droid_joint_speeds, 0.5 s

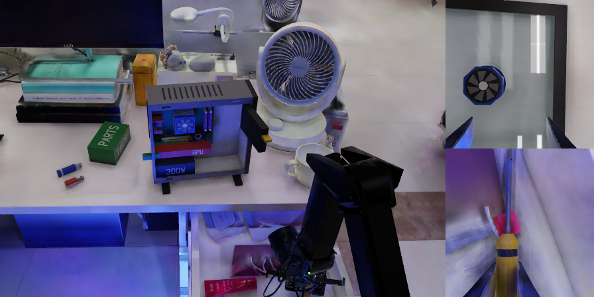R joints 25 133 42 18 27 31, 317 -240 -152, 42 -31 -85, -21 -95 24, 18. L joints 44 134 122 -61 15 31, 402 636 80, 37 -2 -93, 19 -98 9, 65. Camera -246 -40 699, 77 4 -64, 9 -99 5

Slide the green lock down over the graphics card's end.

[0.00, 0.00, 0.00, 0.00, 0.00, 0.00, 1.00, 0.02, 0.16, 0.29, -0.14, -0.07, 0.10, 0.24]
